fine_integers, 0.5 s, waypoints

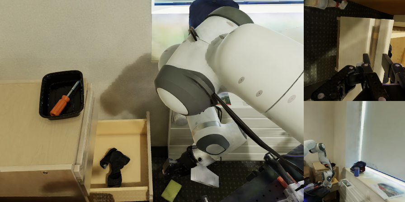R 408 92 -205, 27 65 -71, 28 65 71, 26. Camera 48 376 741, 56 -35 -75, -53 -85 0
40795,9161,-20529,5619,27162,11286,2642

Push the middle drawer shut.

40381,11259,-30513,5524,26840,11892,2630
